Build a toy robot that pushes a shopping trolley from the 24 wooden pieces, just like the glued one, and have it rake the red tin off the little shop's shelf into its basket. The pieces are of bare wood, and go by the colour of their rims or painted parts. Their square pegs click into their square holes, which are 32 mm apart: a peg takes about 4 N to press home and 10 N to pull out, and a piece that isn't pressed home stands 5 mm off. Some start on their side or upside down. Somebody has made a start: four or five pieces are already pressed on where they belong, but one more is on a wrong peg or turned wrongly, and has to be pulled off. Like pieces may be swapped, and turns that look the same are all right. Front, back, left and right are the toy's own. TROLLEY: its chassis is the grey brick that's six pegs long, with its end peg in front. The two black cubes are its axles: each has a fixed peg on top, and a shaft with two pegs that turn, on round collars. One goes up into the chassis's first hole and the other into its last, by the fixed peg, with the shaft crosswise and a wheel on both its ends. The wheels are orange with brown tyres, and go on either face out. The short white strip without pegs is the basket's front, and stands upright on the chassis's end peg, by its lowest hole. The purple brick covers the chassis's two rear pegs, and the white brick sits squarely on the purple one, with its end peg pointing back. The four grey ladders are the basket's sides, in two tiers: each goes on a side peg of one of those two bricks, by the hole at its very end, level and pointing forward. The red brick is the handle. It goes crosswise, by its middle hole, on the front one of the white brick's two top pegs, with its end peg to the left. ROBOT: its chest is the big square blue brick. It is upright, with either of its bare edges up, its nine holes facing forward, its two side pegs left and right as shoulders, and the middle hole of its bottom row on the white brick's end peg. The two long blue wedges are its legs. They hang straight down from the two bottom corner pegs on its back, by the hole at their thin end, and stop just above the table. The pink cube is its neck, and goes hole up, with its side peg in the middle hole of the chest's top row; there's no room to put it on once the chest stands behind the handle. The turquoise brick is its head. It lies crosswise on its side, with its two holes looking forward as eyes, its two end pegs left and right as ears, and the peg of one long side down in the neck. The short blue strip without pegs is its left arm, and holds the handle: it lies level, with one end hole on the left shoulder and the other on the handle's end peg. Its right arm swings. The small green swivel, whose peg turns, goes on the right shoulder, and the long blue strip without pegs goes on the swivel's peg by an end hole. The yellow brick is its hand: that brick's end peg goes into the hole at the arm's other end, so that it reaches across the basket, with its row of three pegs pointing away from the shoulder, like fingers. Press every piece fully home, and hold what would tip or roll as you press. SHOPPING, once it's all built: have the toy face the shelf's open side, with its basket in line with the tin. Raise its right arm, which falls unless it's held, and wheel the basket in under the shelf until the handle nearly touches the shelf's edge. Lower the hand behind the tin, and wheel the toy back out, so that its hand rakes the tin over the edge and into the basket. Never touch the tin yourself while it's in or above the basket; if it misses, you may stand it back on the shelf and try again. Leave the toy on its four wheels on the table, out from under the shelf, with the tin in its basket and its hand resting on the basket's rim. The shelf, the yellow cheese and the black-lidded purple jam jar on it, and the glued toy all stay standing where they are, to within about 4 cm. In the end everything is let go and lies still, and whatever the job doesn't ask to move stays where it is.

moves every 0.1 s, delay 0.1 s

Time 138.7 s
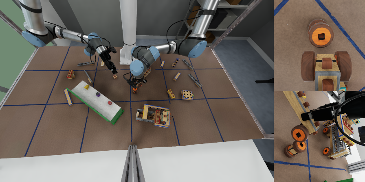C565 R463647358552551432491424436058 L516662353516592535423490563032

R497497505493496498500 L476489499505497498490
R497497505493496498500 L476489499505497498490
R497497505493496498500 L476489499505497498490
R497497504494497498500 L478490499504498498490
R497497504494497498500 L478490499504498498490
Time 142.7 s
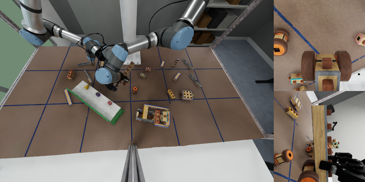C565 R458640366568524431492408461058 L481647351521580556415487551032

L494496500
L495496500
L495497500
L496497500
L497498500
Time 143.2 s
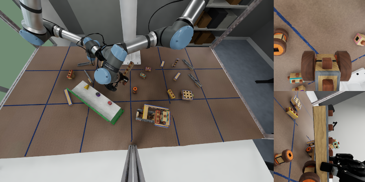C565 R458640366568523431492408461058 L481647351521580556415487551032

L497498501
L497498501
L498498501
L498498501
hold
hold
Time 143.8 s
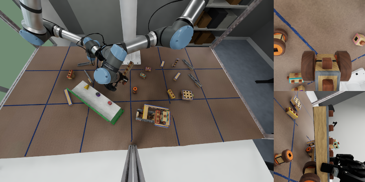C565 R458640366568523431492408461058 L480646351521580556415486550032

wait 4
R506499501
R512499501
R517498502
R521499502
R523499502
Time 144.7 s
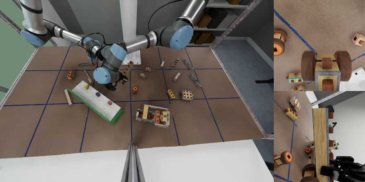C565 R461639366569523431492408461058 L480646351520580556415486550032

R519500502
R519501502499500501500
R520500503
R522500503
R523500503
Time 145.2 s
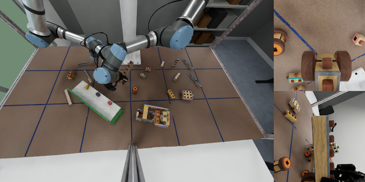C565 R467639366569523431492408462058 L480646351520580556415486550032

R524500503
R524500503500499501500
R525500503
R522500503
R522501501
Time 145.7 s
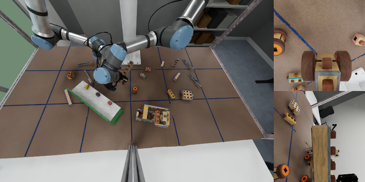C565 R474638367569523431492408462058 L480646351521580556415486550032

R521502499
R520503497
R519503495499500501500
R518503494
R516503494
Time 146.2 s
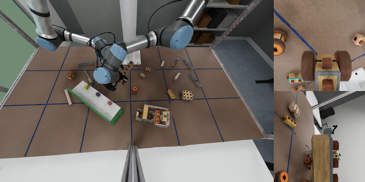C565 R480638366569523431493408462058 L480646351521580556415486551032

R515503494
R511503496
R510504495
R508504495
R507504494
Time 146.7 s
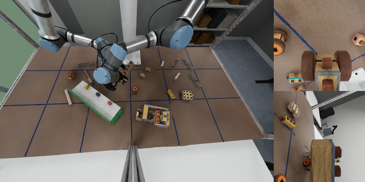C565 R484638364569523431493407463058 L480646351521580556415486551032

R507504494
R506504494
R506504494
R505504495
R505504495
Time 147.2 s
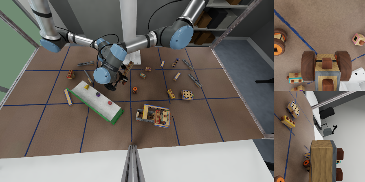C565 R486639363569523431493407463058 L480646351521580556415486551032

R504503496
R504503497
R503503497
R503503497
R503503497
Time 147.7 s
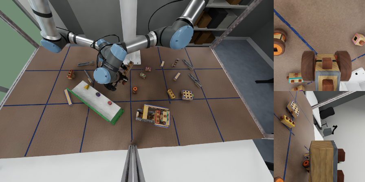C565 R487639362569523431493407463058 L480646351521580556415486551032

R503503497
R503503497
R503503497
R503503497
R503503497
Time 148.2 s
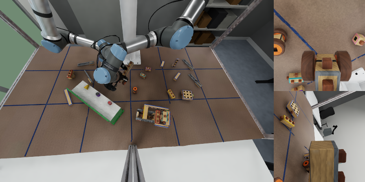C565 R488640361569523431493407463058 L480646351521580556415486551032

R503503497
R503503497
R502503498
R501503498
R501502499
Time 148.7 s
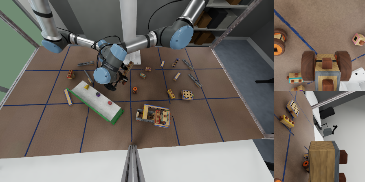C565 R489640360569523431493407463058 L480646351521580556415486551032

R500502499500500501460
R500502499500500501460
R500501500500500500460
hold
R500500500500500500460
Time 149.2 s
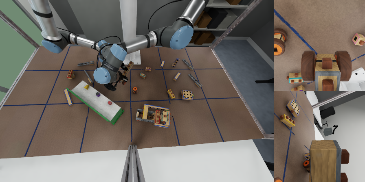C565 R489640360569523431494407463044 L480646351521580556415486551032

R500500500500500500460
R500500500500500500460
R500500500500500500460
hold
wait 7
L500500500500500500514
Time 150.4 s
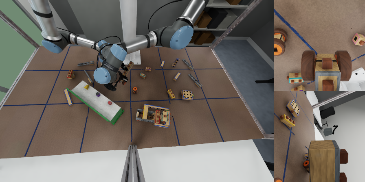C565 R489640360569523431494407463044 L480646351521580556415486550032

L500500500500500500510
L500500500500500500510
L500500500500500500510
L500500500500500500507
hold
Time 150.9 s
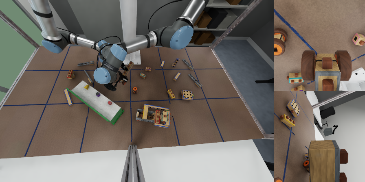C565 R489640360569523431494407463044 L480646351521580556415486550042

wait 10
R499506499504500500490
R498512498508500501490
R497518496512500502490
R496520495514500502490
R498522498515501501490
R501523501515501501490
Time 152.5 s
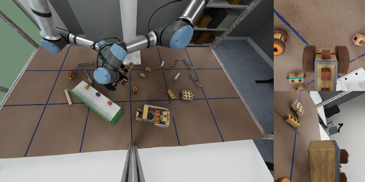C565 R488645359568531434495412454044 L480646351521580556415486550042

R503523504515502500490
R504523506514503500490
R504521506513503500490
R506520508512503500490
R507519510512503500490
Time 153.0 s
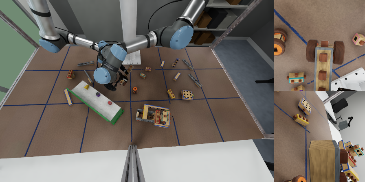C565 R489652360567540437493419441044 L480646351521580556415486550042

R508519511511503500490
R509519513512503500490
R509520514512503500490
R508517513510503500490
R507518513511504501490
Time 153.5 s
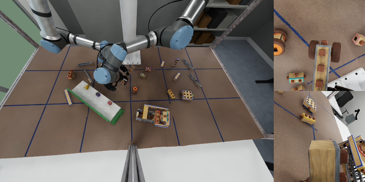C565 R491658363565547440491427432044 L480646351521580556415486550042

R507518513512505502490
R506519513513506502490
R506520514514507503490
R505516511511505502490
R499508510508504502490
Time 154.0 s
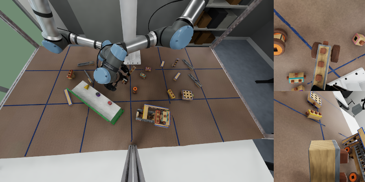C565 R493663367560556443488436424044 L480646351521580556415486550042

R493500510505503503490
R488493510503503504490
R484490510502503504490
R482488510501503505490
R482487510501503505490
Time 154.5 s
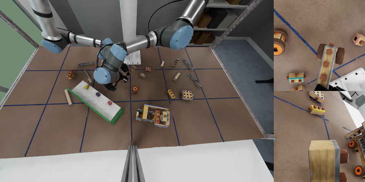C565 R490662369556561444488439422044 L480646351521580556415486550042

R485490508501502504490
R484494504501502504490
R483498499500502505490
R481501496499502506490
R479503493499502507490
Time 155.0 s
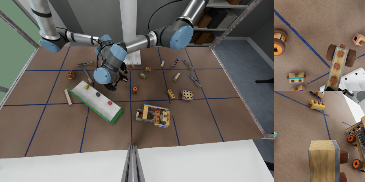C565 R485660371552564443489439422044 L480646351521580556415486550042

R478503491499502507490
R477503490499502507490
R477503490499501508490
R478503490499501507490
R478504490499501507490
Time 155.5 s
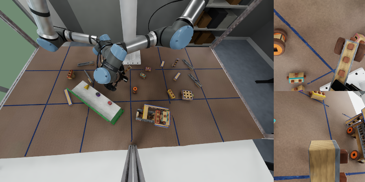C565 R479662368546567441492437423044 L480646351521580556415486550042

R478504490499502507490
R478504490499502507490
R477504490498502507490
R477503489498502507490
R477503489498502507490
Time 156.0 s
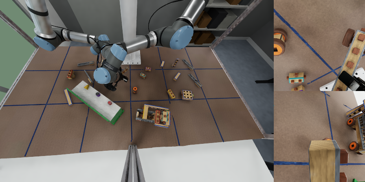C565 R472663365540569440496436423044 L480646351521580556415486550042

R477503489499502507490
R478503490499502507490
R478503490499502507490
R478503490499502507490
R477502490499502507490
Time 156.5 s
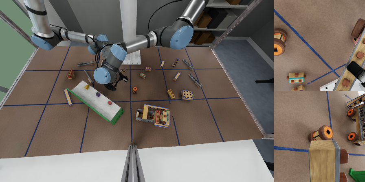C565 R465664362534571438499435424044 L480646351521580556415486550042

R477502490499502507490
R476502490499502507490
R476502490499502507490
R476502490499502507490
R478501491499502507490
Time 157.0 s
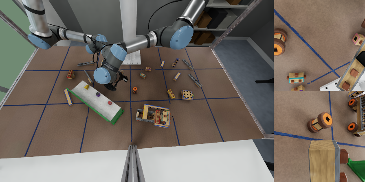C565 R458665359527573437502434425044 L480646351521580556415486550042

R478500491499502507490
R477499491499502507490
R476498491499502507490
R476498491499502507490
R476497491499502507490
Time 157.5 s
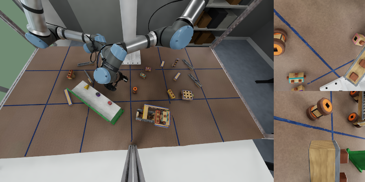C565 R452665357521574436505434425044 L480646351521580556415486550042

R476497491499502507490
R476497492499502507490
R477497492499502506490
R477496495500501506490 L499498498
R477494498500501507490 L499496497
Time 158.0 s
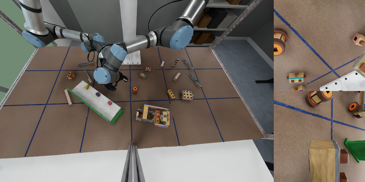C565 R445664355514575435508434426044 L480646351521580556415486550042

R477492500501500508490 L498493495
R477491502501500508490 L498491494
R477491503502499508490 L498490492
R477491504502499508490 L498490492
R480492503502499507490 L499491493
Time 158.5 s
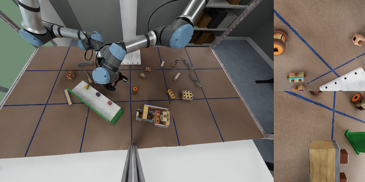C565 R438662355508576436513435425044 L479644350521580556415486551042

R482498506503498507490 L498489492
R484503509505498507490 L498488491499499499500
R485508512506497508490 L497486489498498499500
R485511514508496508490 L497484488497498499500
R486513515508496508490 L497483487497497499500
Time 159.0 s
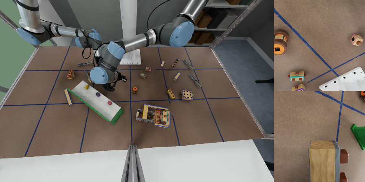C565 R433662357504580440520440422044 L478641348520580556414487550042

R488511513507496507490 L498486489497498499500
R489512513507497506490 L499489491496497498500
R490512514508497506490 L499492492494496498500
R490514515508496506490 L500494493493495497500
R489515516509496506490 L500495493491494497500
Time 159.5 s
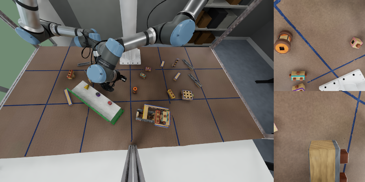C565 R430666362500584446527448419044 L477637345520582553413490548042

R489515517509496506490 L502497494491493496500
R489514516508496506490 L502497494491494497500
R489514516509497506490 L502498495491494497500
R488513516509497506490 L502500496491493497500
R488513517510497506490 L502501496491493497500
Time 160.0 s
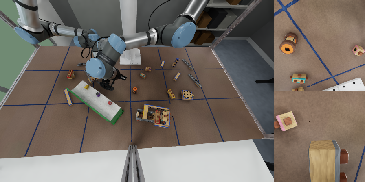C565 R427671367497589454533458416044 L477636343519586547409497542042

R487513517510497506490 L501502497491493496500
R487513518511497506490 L501503497491493496500
R488512515509497505490 L501503498492494497500
R485507511509501504490 L502504498491493496500
R482502507509504504490 L503504498490492496500
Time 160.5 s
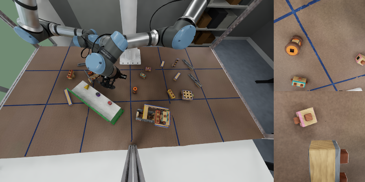C565 R423674371494593463537468413044 L477636342519590540407504536042

R479499504510507503490 L503505498488491496500
R478496502510508503490 L503505498488491496500
R480492498508510501490 L503506498488491496500
R482490494506512500490 L503507499488492495500
R483488491504513499490 L503507499489492495500
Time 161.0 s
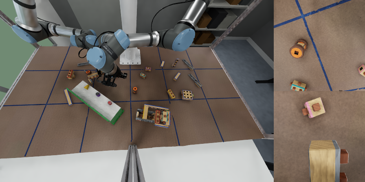C565 R417674372488596473531478408044 L478637342520593531404512526042

R484487489503514499490 L503508499489492495500
R486487490502513499490 L503507499490492496500
R486487489502513498490 L503507499490492496500
R486486489501513498490 L504508499489492496500
R485486489501514498490 L504508499489492496500
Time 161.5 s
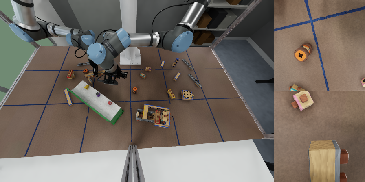C565 R412670369486596477518480404044 L479639342522595522403518516042

R484485488501515498490 L504509499488491496500
R486488490501513498490 L503508499490493496500
R486487491501513498490 L503508500490492496500
R486487491501513498490 L504508500490492496500
R485486491501514498490 L504509500489492496500
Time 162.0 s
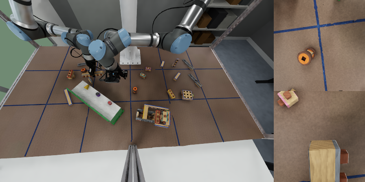C565 R408666366485597480504481402044 L479641341524596513403524506042

R484485490501515498490 L505510500488491496500
R487487492501512498490 L504508500490493497500
R487487492501513498490 L504509500490493496500
R487486492501513498490 L504509500490493496500
R486485492501515498490 L504510500489492496500
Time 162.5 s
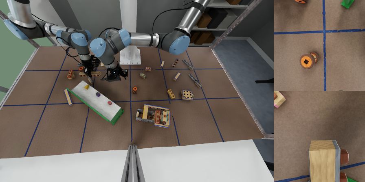C565 R404662363485597483490482402044 L480644341527596505404527495042

R485484492501515498490 L504511500488491495500
R489487493501512498490 L504509500490493496500
R489486494501513498490 L504509500490493496500
R489486494501513498490 L504510501490492496500
R487484493501515497490 L505511501489491496500
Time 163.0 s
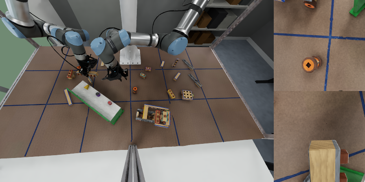C565 R400658361485598487475483405044 L481647341531595497406530484042

R487483493501515497490 L505511501488491496500
R486482493500516497490 L505512501487491496500
R486482493500516497490 L505512501487491495500
R485481493501517497490 L505513501487490495500
R486482494501516497490 L505513501487490495500
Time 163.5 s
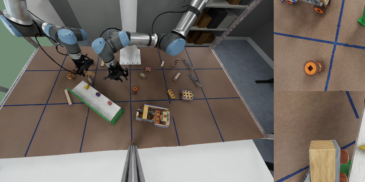C565 R396653359486598489460484410044 L483650342536593488409531472042

R486481494501517497490 L506513501487490495500
R486481495501517497490 L507514501487490495500
R487480495501517497490 L507514501487490495500
R488481495501516497490 L507514501488491495500
R488481495501517496490 L507514501487490495500
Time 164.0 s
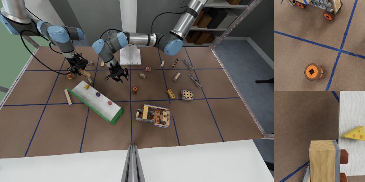C565 R392647357487599493444487418044 L484653342542589480415531458042

R488481496501517496490 L507515502487490494500
R488480496501517496490 L507515502486490494500
R488481496501516496490 L507514502487491495500
R488481497501516496490 L507514502487490495500
R488480497501517496490 L507515502487490495500
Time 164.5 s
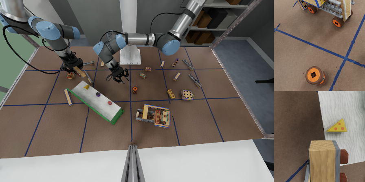C565 R388642356490599496431490429044 L485657343548583472421528446042

R488480497501517496490 L508516502487490494500
R489481497501516497490 L507515502488491495500
R490481498501516497490 L506514502487491495500
R490480498501517496490 L505513502487490495500
R490479498501517496490 L505514502486490495500
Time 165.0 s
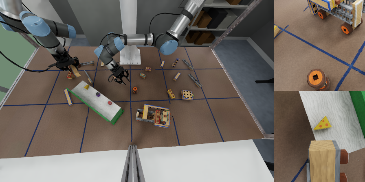C565 R385636355493600498419494442044 L488662343556576467428524434042

R491480498501516496490 L505513501488490495500
R491480498501516496490 L505514502487490495500
R492481498501515496490 L505514502488491495500
R492481499500515496490 L505514502488491495500
R493482499500514496490 L505513502488491495500
